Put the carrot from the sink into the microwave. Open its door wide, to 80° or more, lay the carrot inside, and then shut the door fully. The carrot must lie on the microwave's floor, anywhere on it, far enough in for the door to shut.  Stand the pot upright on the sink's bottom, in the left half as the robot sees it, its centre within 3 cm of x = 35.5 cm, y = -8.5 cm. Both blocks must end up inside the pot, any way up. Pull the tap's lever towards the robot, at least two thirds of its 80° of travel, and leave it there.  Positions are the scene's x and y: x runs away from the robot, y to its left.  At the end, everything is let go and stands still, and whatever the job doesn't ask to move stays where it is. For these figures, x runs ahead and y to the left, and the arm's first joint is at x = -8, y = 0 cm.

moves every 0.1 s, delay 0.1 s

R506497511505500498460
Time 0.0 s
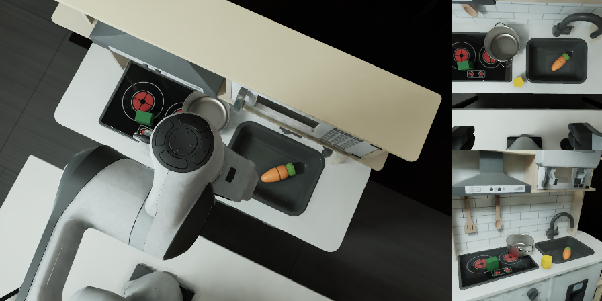C581 R490689271501600501592499460079e440634162

R513493522510501496460
R520489534516501494467
R524488540518502493488
R527484544520501492508
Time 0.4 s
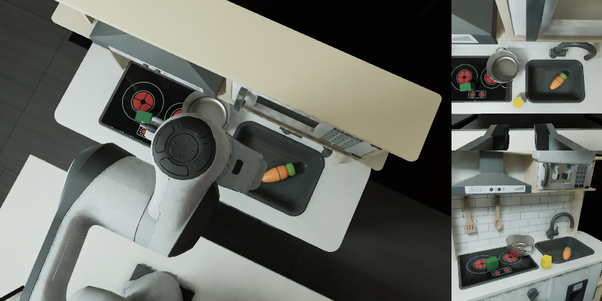C581 R496685281508598518591500459024e440633163

R529482544520501491500
R522490536515501493500
R515501527510501495500
R507511516504500498500
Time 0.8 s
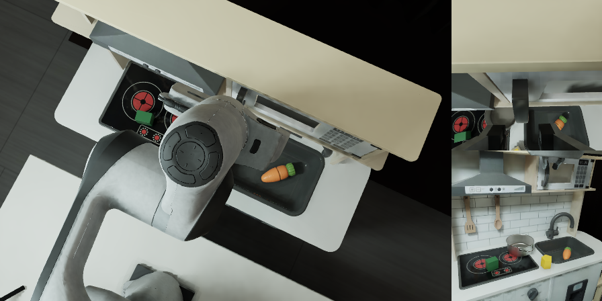C581 R505680297519589541591500458027e443630169

R505513511
R502509504
R501502503
hold
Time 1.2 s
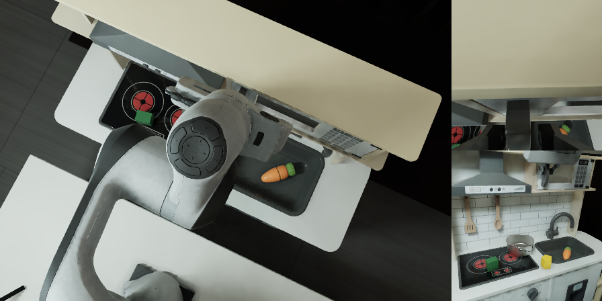C581 R507684301520588543591500457027e445629173

hold
R500499500500500500495
R500500500500500500495
R500500500500500500495
R500500500500500500495
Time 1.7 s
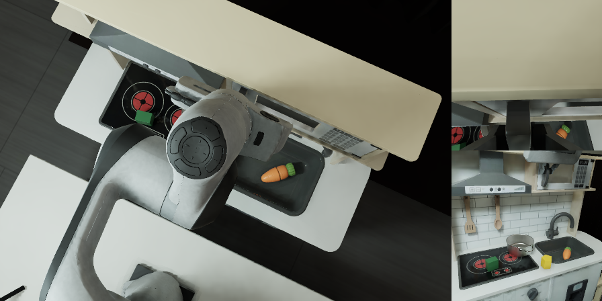C581 R507683301520588543591500458018e445629173

R500500500500500500495
R500500500500500500495
R500500500500500500495
R500500500500500500495
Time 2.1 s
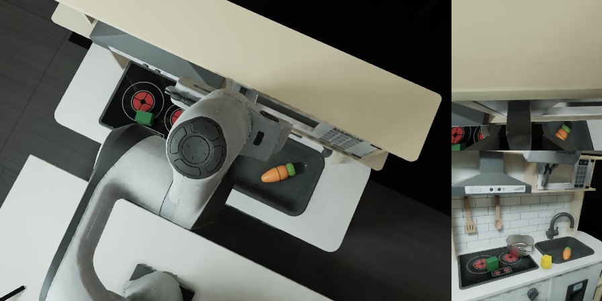C581 R507683301520588543591500458012e445629173

R500500500500500500495
R500500500500500500508
R496500489500494500500
R493500477500489500500
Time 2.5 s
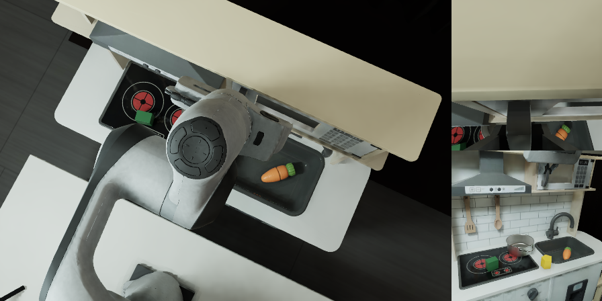C581 R507683300520588543591500459012e445630171

R490500462500483500500
R491500457501480500500
R495500454501478501500
R498500453501478501500
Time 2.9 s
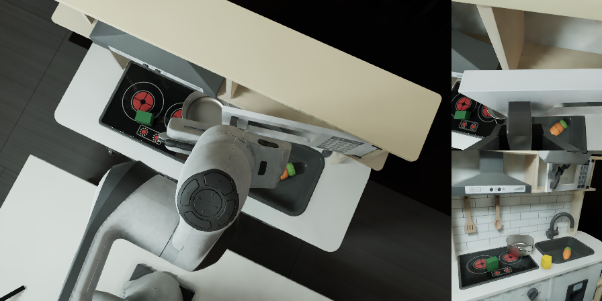C581 R504683286509588546598499482012e444636157

R503500453500478500500
R506500453500478500500
R510500455500478500500
R513500455500478500500
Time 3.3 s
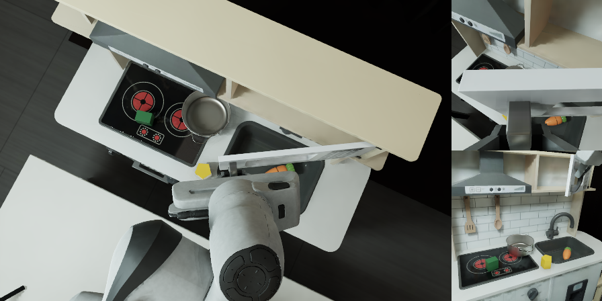C581 R505683267493588547599500515012e446648141

R518500457500478500500
R520500458500478500500
R524500460499478500500
R527500461499478500500
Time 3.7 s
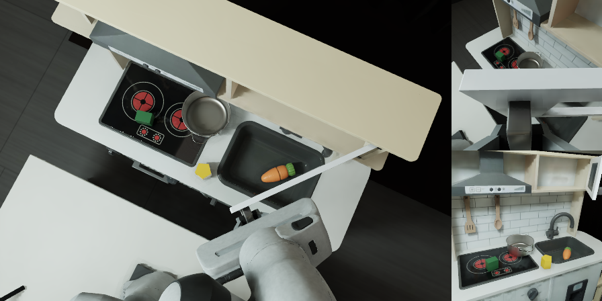C581 R512683249479588543589499545012e450655133

R531500464499478500500
R533500466499478501500
R535500470499479501500
R536500473499480500500
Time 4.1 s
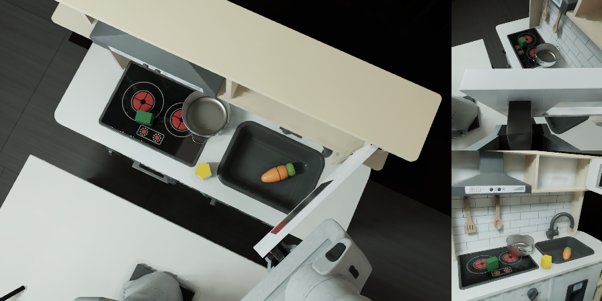C581 R524683235467588534571499571012e459657132

R532500479499483500500
R528500484499486500500
R522500489499489500500
R520500491499491500500
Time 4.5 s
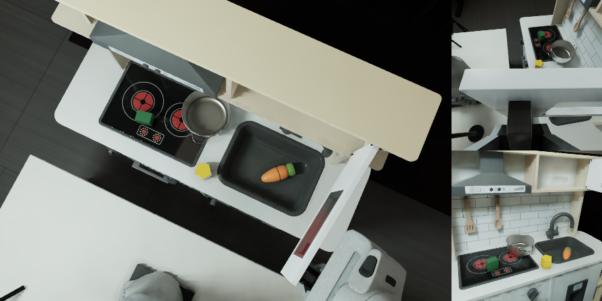C581 R535683227460588526552499585012e470655134

R511500495499495500500
R505500498
hold
hold
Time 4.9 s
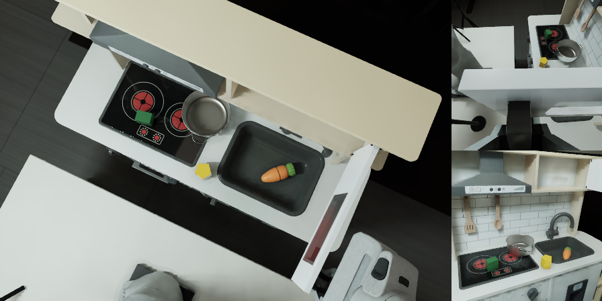C581 R539683225458588522547500588012e473655136

R506487497499507498538
R512473493499513497538
R506454495499518495526
R497447501499520494505
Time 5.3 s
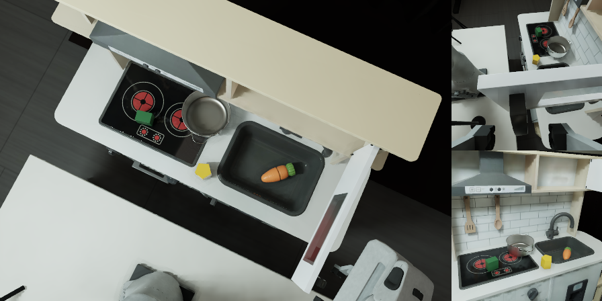C581 R542676223464589527558498582048e470653136

R479457520499523493500
R468472531498524493500
R463500540497524494500
R465513540496524494500
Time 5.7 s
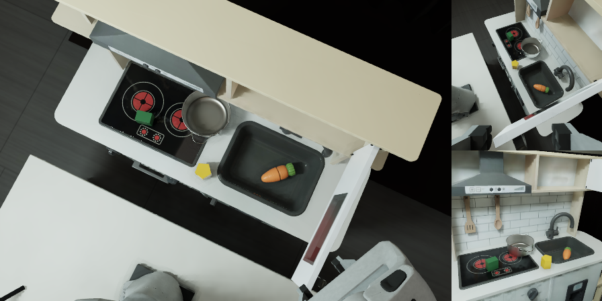C581 R533660232483593534581493559050e459649138

R471528539496524496500
R474534538495524496500
R481541536495525497500
R486545534495525497500
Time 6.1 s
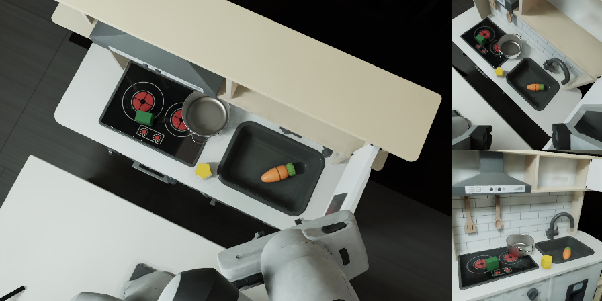C581 R521671248500596530596491528050e448646142

R491549532496525498500
R493551531497525499500
R498553528497524499500
R501555527497524499500
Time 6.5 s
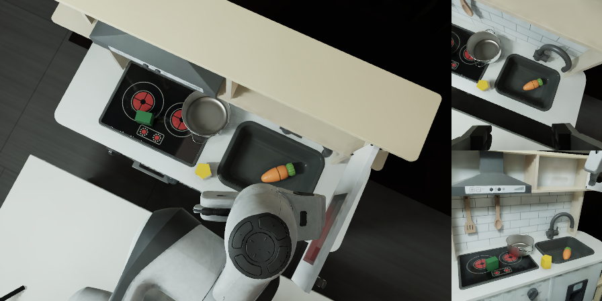C581 R517691260511597522599491492050e443640152

R505557524498525500500
R507558523499525501500
R511559519500525501500
R513558519501525501500
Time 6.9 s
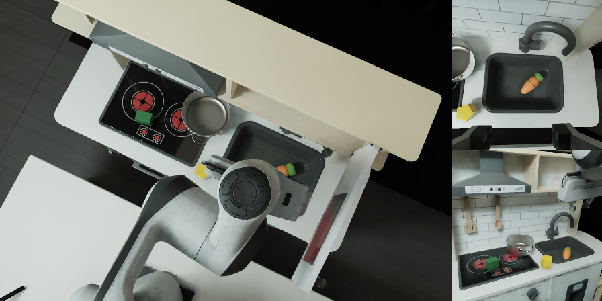C581 R519715269516598513590491457050e446630170

R515559516501524501500
R517559514502524502500
R519555511502523502500
R519551509502522502500
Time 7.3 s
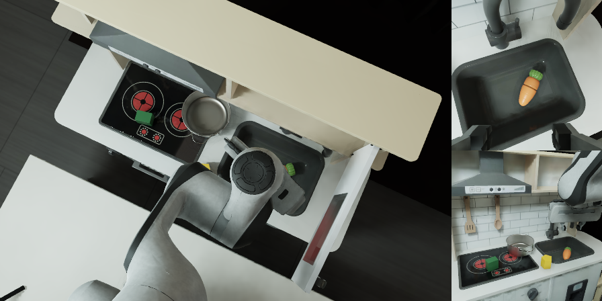C581 R525740275517598509569495428050e457625194

R516541507501518502500
R514534506501514502500
R511525504501511502500
R509522503500510501500
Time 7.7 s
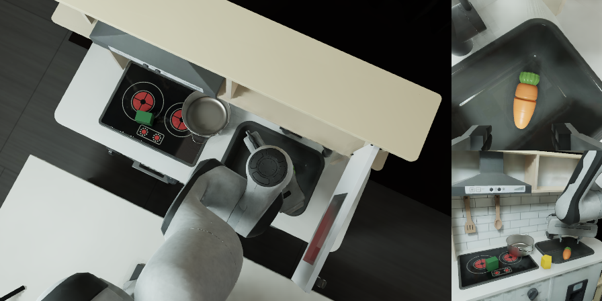C581 R531757277515599506549498413050e470627211

R505511502500506500500
R503502502
R501497501
hold
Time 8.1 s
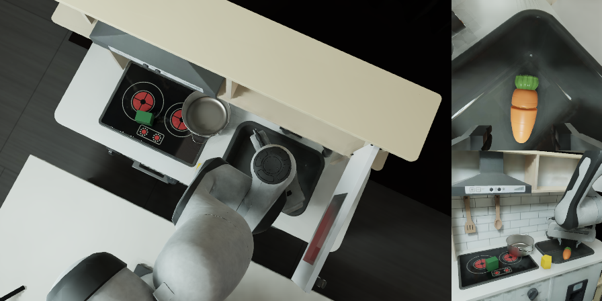C581 R533761277515599506543498410050e474629216

hold
hold
R505515502
R509531503
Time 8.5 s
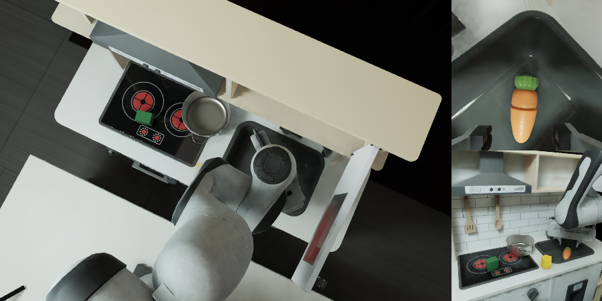C581 R533761277515599505543498410050e475630217

R511538504
R509531504
R505517503
R503513502
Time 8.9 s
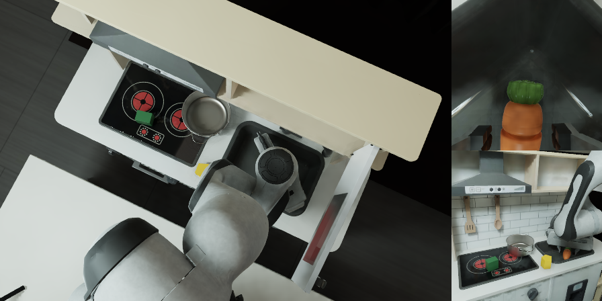C581 R536774278515599505543498410050e482635226

R502509501
R502503501
hold
hold
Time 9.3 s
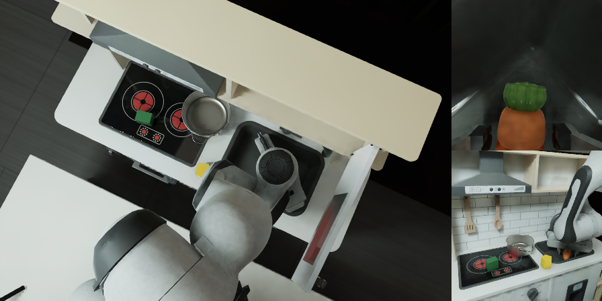C581 R536777278515599505543498410050e484637229

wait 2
R500501500500501500478
R500501500500501500478
R500501500500500500492
R500500501500500500493
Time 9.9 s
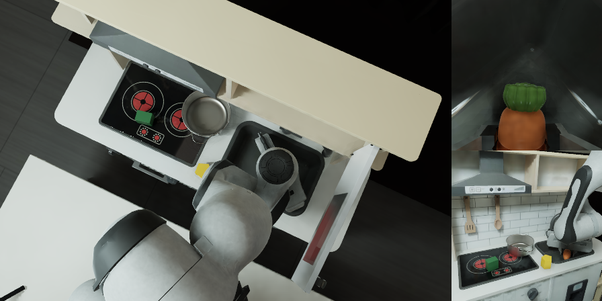C581 R536776278515599505543498410035e484637228

R500500500500500500493
R500500500500500500493
R497486500502499501490
R495471499503498501490
R491451496507495501490
R488444495509493500504
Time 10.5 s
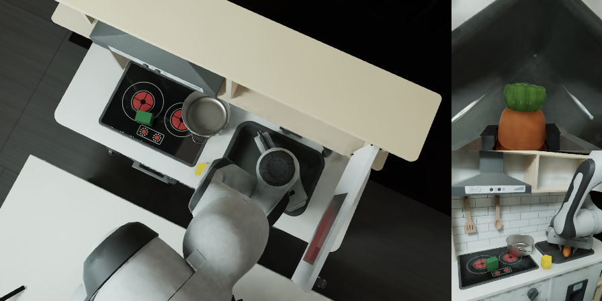C581 R536769279515598509545502411035e480633222

R487441495510493497500
R488441496508494495490
R491439496507495492490
R492440496507496490490
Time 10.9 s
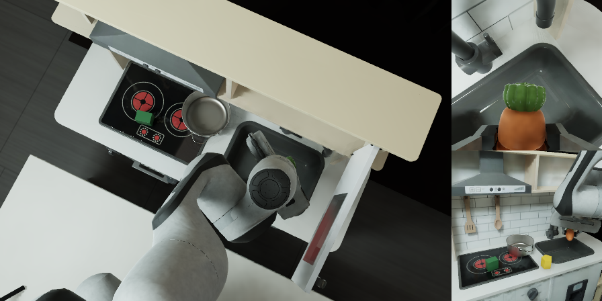C581 R532744278519595523553510416035e461626204

R496440497506498487504
R498440498505500485500
R504440500505503481490
R507442501506505479490
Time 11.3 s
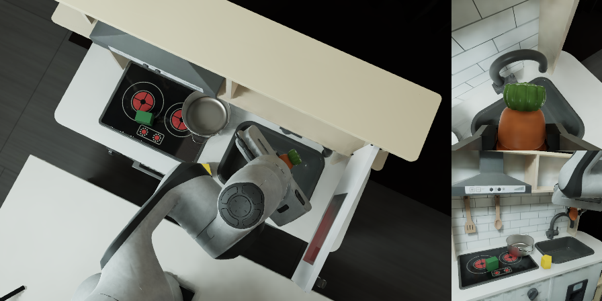C581 R531719278537587533557507418035e441627189

R511451504507507478504
R514457506507508479500
R516467508509509479490
R515471509510508479490
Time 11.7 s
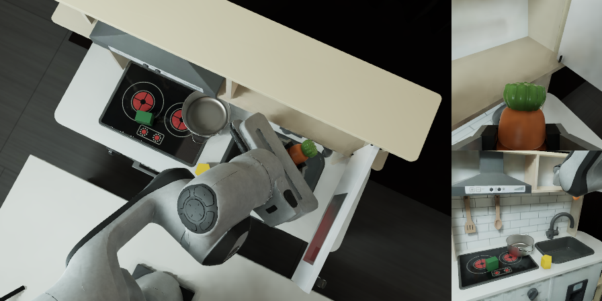C581 R536698280564568537550500413035e424632192

R511480508509507480490
R509484506509506481504
R505489505507505484500
R503492503506504486500
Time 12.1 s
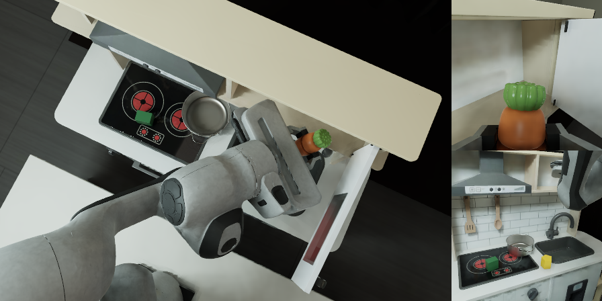C581 R540689284582543538542500409035e413638211

R502493503504503489490
R501494502504502490490
R502498500502501495504
R501501499
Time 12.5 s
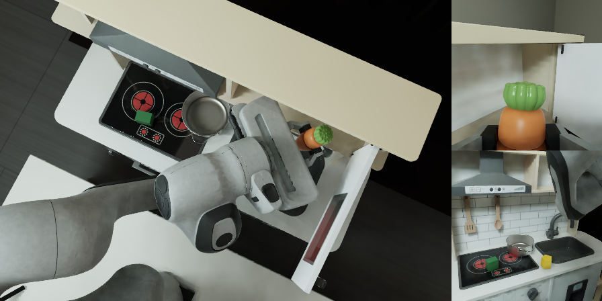C581 R541686285588528538540500408035e408646223

hold
R500501499500501500490
hold
R504502507499500501509
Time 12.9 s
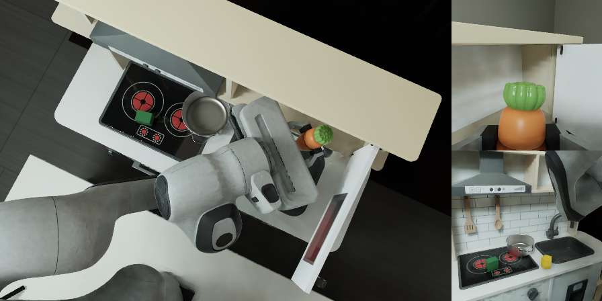C581 R541686285589527538539500408035e408647225

R508502515498500502500
R515503524498500504500
R518503528498500505500
R515507521498500504500
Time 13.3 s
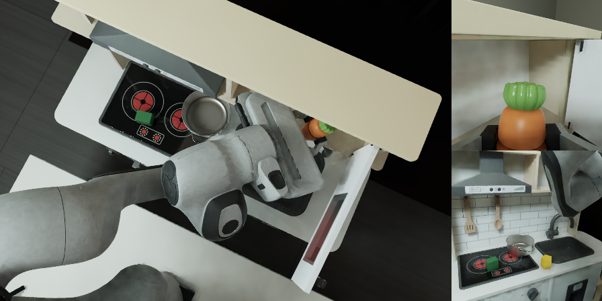C581 R544687292587531537539500408036e411646228

R511509511
R509510504499500502500
R511509505500500503500
R512510505499500504500
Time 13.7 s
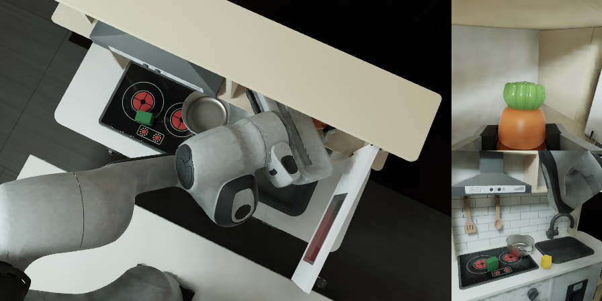C581 R548689297586535537539500408036e417644232

R512512504498500503500
R509514502498500503500
R508514502498500503500
R505511501498500503500
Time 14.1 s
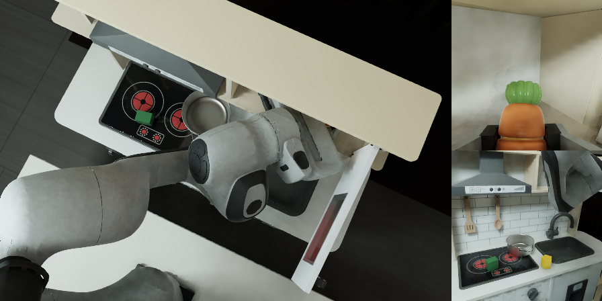C581 R553692298585538536539500408036e423642234

R501507500
R499503500
R499502500
R500502499
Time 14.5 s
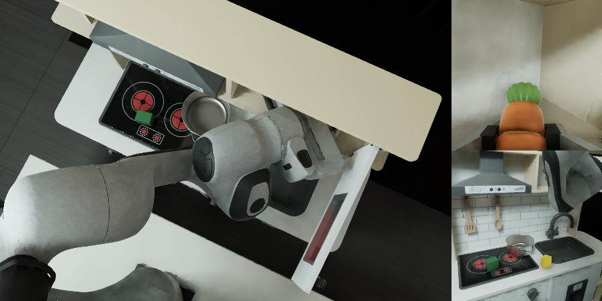C581 R553694299584540536539500408036e424641234

R500502499
R500502499
R500502499
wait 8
R500500500500500500514
R500500500500500500511
